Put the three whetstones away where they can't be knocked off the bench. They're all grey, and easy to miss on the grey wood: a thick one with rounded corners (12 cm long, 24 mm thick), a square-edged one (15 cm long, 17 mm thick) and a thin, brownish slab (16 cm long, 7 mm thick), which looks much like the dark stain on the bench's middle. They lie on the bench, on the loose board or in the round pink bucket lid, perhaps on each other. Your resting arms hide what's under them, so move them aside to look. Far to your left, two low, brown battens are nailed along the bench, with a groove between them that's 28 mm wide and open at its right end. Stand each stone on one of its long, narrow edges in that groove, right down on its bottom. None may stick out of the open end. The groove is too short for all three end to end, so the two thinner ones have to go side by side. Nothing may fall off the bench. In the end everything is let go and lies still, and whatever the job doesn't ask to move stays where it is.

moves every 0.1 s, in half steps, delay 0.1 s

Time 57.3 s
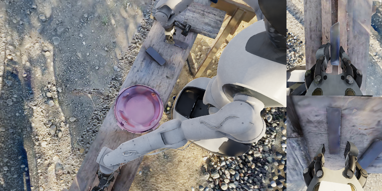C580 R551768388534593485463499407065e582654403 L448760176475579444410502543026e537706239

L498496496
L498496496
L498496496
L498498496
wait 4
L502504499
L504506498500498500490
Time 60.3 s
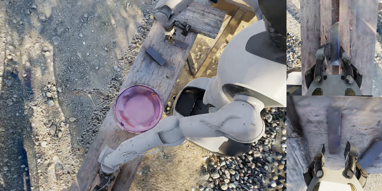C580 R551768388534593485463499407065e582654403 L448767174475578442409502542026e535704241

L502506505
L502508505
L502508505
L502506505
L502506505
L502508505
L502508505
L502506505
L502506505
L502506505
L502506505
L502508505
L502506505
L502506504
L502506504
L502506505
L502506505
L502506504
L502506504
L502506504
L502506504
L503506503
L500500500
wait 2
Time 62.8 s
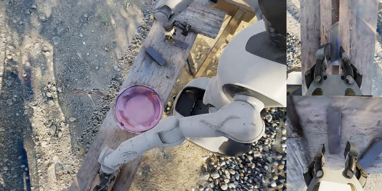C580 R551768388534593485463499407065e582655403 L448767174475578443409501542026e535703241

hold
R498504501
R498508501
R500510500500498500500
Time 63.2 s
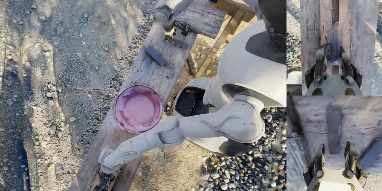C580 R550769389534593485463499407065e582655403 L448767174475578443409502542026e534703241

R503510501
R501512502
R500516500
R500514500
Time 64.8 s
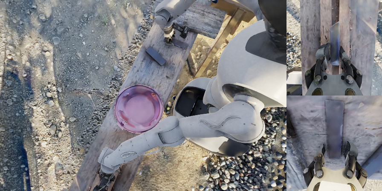C580 R550776389534593486464499407065e581661401 L448767174475578443409502542026e534703241

R500498500
R501498502
R501496502500500500460 L500500500498500501530
R501496502500500500460 L500498500498500501530
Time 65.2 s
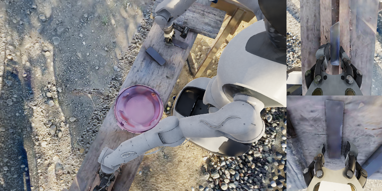C580 R550775389534593486464499407053e581661401 L448767174475578443409502542030e534703241

R501498502500500500460 L500498500500500500525
R501498502500500500460 L501496497498500501507
R501498502500500500460 L499494494
R501498502500500500460 L499494494
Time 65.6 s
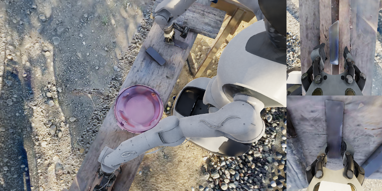C580 R550775389534593486464499407044e581660401 L448767175475578443409502542055e535704241

L498494496
L498496496
L498496496
L498496496
L498496496
L500496496
L501496497
L499496498
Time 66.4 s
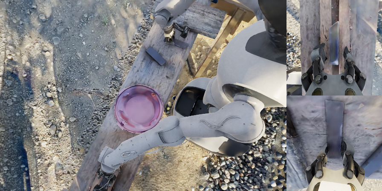C580 R551775389534593486464499407044e581660401 L448767175475578442409502542055e535704242

hold
R500484500 L502482504
R500470500 L504464509
R486434493500508500490 L509424524496504502500
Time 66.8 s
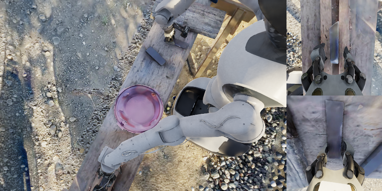C580 R551773389534593486464499407044e581658402 L448765175475578443409502542055e536705243

R475406485500516500490 L516396541493508503500
R436422466499532503490 L518402573479530512500
R408454452499548503490 L523426597468550517500
R414488451500544500490 L534460614465558514500
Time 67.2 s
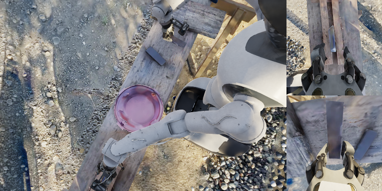C580 R542759385531593480448499415043e582651402 L451747187462571440417502556055e548714251

R432506456499536498490 L533466610461558516500
R459518468497522499490 L531472611461560516500
R477518480498512501490 L532476613463562515500
R493512490 L533474610463562515500
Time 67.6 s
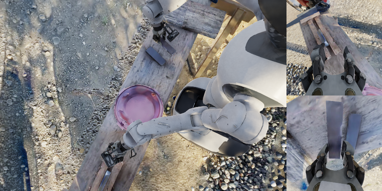C580 R529760378526593473429499429043e578657397 L458740213426546450452516586055e579725255

R497506493 L534476612463562515500
R500502496 L534478608463558515500e603492431
R500502496 L533478606465556514500e583486422
R500502496 L525480589468550512500
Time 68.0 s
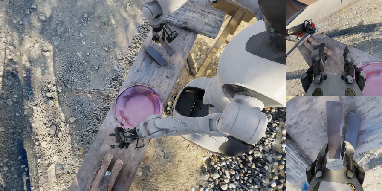C580 R529760378525593473429499430043e578658396 L463736232408528473483534593055e598725247

R498502496 L522484571476540509500
R498502496 L514490544483526506500
R500502496 L509490529489516505500
R502500495 L504492514495508502500
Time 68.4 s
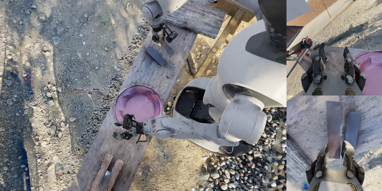C580 R529760378525593473429499430043e578659396 L467734243402520493503548588055e605723238

R502500495 L502494505
R502500495 L500496500
hold
hold
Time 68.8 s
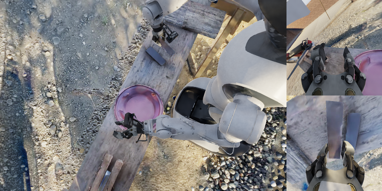C580 R529761378526593473429499429043e577659396 L467733245402519495505549587055e606722237

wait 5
R485504487
R473508475
R453518449500496500490
R436524432
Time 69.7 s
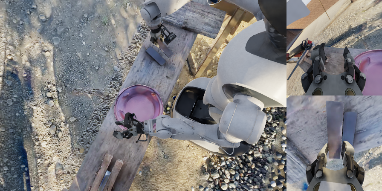C580 R523761374525593473429499430043e575664390 L467733245402519495505549587055e606722237

R451540445
R476554467
R497544488
R503528492e509560456
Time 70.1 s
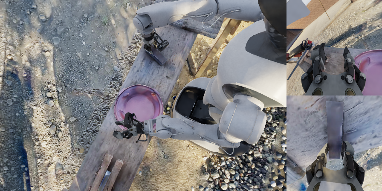C580 R516768366525593473430499429043e572678376 L467733245402519495505549587055e606722237

R501512497499498498530e506534475
R502506499499498498530e505524482
R503506497500498500526
R504504498499498498508
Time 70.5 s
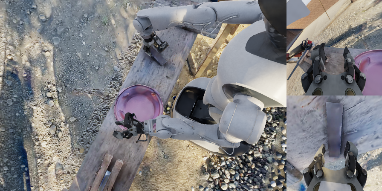C580 R516769366525593473430498429067e573684372 L467733245402519495505549587055e606722237

R504504498
R504504498
R504504498e499496503
R504502498e498494505
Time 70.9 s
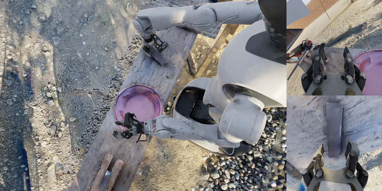C580 R516770366525593473430498429071e573685372 L467733245402519495505549587055e606722237

R503502501
hold
Re498494505
R504504498e498494505
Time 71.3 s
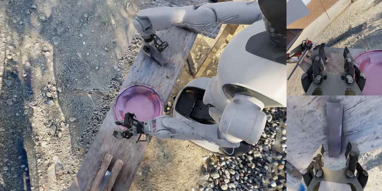C580 R516769366525593473430498429071e573685372 L467733245402519495505549587055e606722237

R504504498e498494505
hold
hold
hold
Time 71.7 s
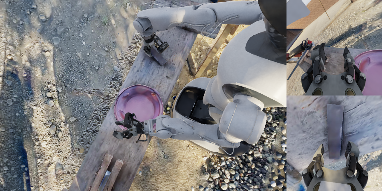C580 R517770366526593473430498428071e573683373 L467733245402519495505549587055e606722237

R497504503503502503500
R497508503508502507500
R500508500509502509500e492424559
R504498498508502507500
R503504501
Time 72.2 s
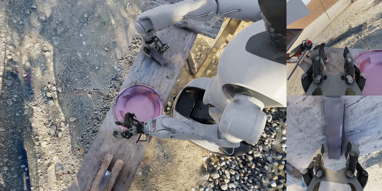C580 R516772367520596479429499430071e572676378 L467733245402519495505549587055e606722237

R501510497
R501512497
R503514497
R504514498
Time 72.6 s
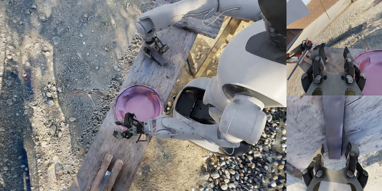C580 R516774367519596479429499430071e572675379 L467733245402519495505549587055e606722237

R504510498
R505506496
R503504497
R503504497
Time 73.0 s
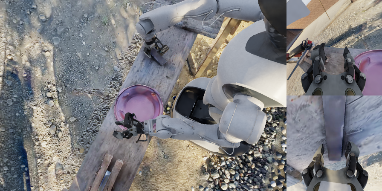C580 R516775367519596479429499430071e572676379 L467733245402519495505549587055e606722237

R503502497
hold
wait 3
R500498500500500500460
R500496500500500500460
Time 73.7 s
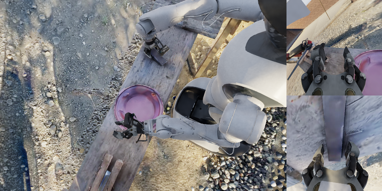C580 R517775366520596479429499430060e572677379 L467733245402519495505549587055e606722237

R498496501500500500460
R498496501500500500460
R498498501500500500460
R499498498498500501460
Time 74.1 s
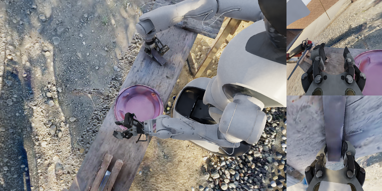C580 R517775367520596479429499430050e572675379 L467733245402519495505549587055e606722236

R499482498 L509500516495506504500
R497466499 L520500528491512509500
R494424501500508500490 L543508560481524515500
R493392499501516502490 L561510584472536521500
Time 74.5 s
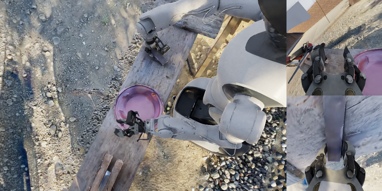C580 R517771366520596479428500430050e572671382 L470732249401513501508554584055e608721235

R489392490499540503490 L576520604466544522500
R490410483499560503490 L581520610463546526500
R496434477496566502490 L585522613462548528500
R497446475496568502490 L585522613461548526500
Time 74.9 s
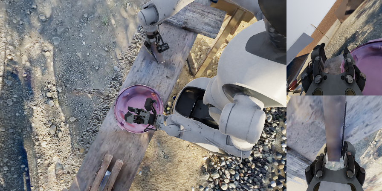C580 R515752363510596472408499461050e576654393 L486733271406495534518578560055e614716225

R496452482500574500490e520424515 L584520611463548526500e486482445
R500448480499580498490e521414508 L583516614464550527500e474486448
R501446484503582497490e522412501 L583518614462550528500
R503448488503582497490e525420502 L580516613465548529500
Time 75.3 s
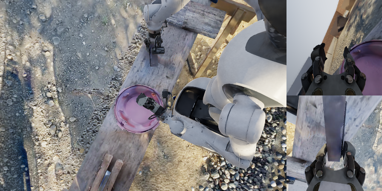C580 R513745360497595470400498504050e580644397 L503737292426491566516594530055e611713216

R506456489503570497490e524438504 L576512617469544528500
R507464492504550498490 L570512620470542527500
R501476493500528500490 L557510619475536522500e435516492
R497482493498514501490 L544510616480530518500e425518499
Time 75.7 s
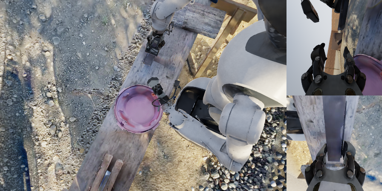C580 R514739358488596474409500541050e583635397 L515739315449496586503600506055e603715215

R495490498501506502490 L530510600486520513500
R495492498 L518508582493512508500
R495494498 L508506556497506503500e451510509
R495496498 L501502537e447502495
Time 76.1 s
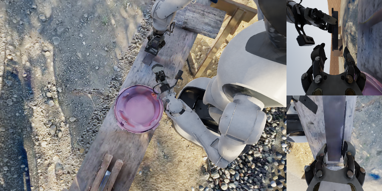C580 R514739359487596475410499544050e583633397 L519741331458500591498600499055e594718217

R495496498 L502504519
R495494498 L502502508
R495494498
R495496498
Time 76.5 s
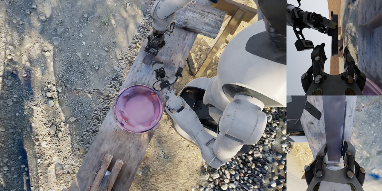C580 R514738358487596475410499544050e583633397 L519741333459500591497600499055e589718216

R495496498
R495494498
R495494498
R495494498
R495494498
R495496498
R497496499
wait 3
L496498511
L492498521
L486496537e458506515
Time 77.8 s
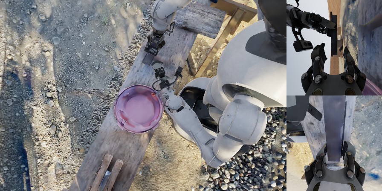C580 R514738358487596475410499544050e583633397 L519741334459500591497600499055e587719217

L484496547e447508520
L488496545500502500500
L489496538
L491496524e467500509
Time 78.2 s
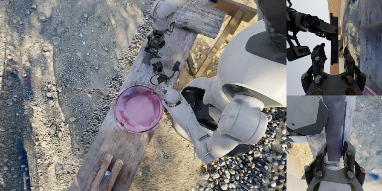C580 R514738358487596475410499544050e583633397 L516741342459500591497600499055e580720221

L494496516e462494498
L501500506500502500460
L502500504500500500460
L500502500500500500460
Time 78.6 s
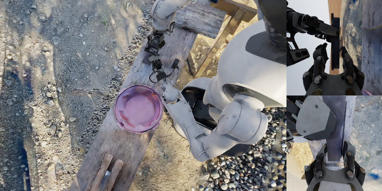C580 R514738358487596475410499544050e583633397 L515740345458500591498600499026e576720222

L503500501500500500475
L503500501500500500475
L501500502500500500475
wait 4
R500500500500500500524
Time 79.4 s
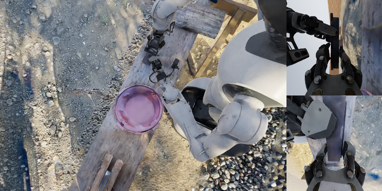C580 R514738358487596475410499544050e583633397 L515740345458500591498600499026e576720222

R500498500500500500524
R500498500500500500520
R500502500500500500505 L500492500e487496495
R503490503 L496492482e481488478
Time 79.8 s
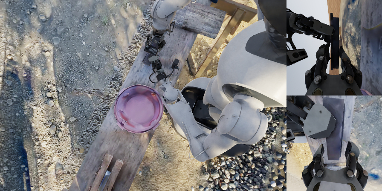C580 R513737358486596475410499544072e584632397 L515741345458501591498600498026e575719220

R505476506 L491492465
R514448522 L474492424509490496490
R522428534 L462492392515480489490
R537438558 L448494376525464478490e539474447
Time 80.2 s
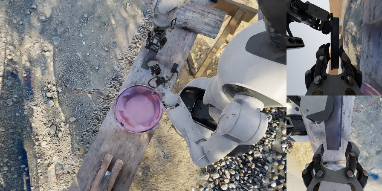C580 R515730360486596474410499544072e588629399 L512740335454497589501600503026e576717215

R554462574e572482562 L441488380536452468490e550484466
R557482571e567498560 L443488385539448465490
R545484554 L443488385540446466490
R529490535 L444486387540446468490
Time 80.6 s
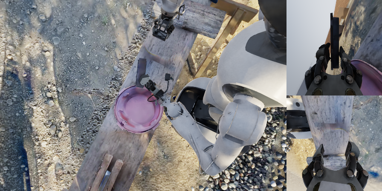C580 R524722372486596475410498543072e599624408 L501739311426492567517594531026e585714209

R521496526 L442486388540446466490
R514502511 L445486389540446468490
R508504507 L447486388541446470490
R506504504 L449492389542446472490
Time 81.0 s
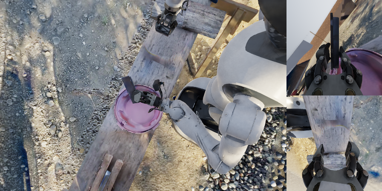C580 R527721376486596474410498544072e604624411 L489738287403501526519572567026e596715213

R503504503 L453492392541444475490
R503504503 L458498394542442476490
R505504502 L459498396543442478490
R505504502 L460500397542442481490
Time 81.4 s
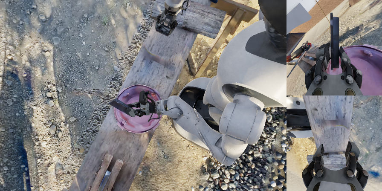C580 R527721376485596474410498544072e604624411 L482739269402516492501550587026e600719221

R503504503 L462502398541442484490e490530595
R503506503 L467508403541440484490e481528608
R503506503 L472518401541438484490
R505506502 L474520404540438486490
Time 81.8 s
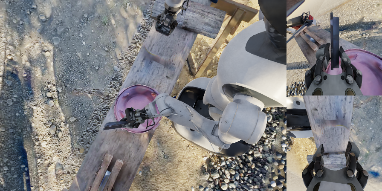C580 R527721376485596474410498544072e604624411 L475742248420541457463522590026e595724242

R505506502 L476522403538436487490e426508602
R505506502 L476524405537436485490e410498602
R503506503 L480528408540436486490
R503506503 L477530407536438488490
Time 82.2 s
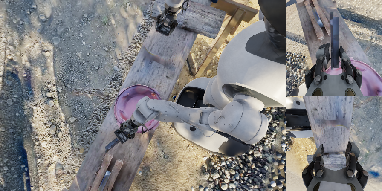C580 R527721376486596474410498544072e604624411 L470749229450564442427506569026e579724258

R503504503 L475532408534442487490e373464545
R503504503 L474538419524460491490e402466531
R503504503 L477550440517474494490
R503504501 L487546462507488497490
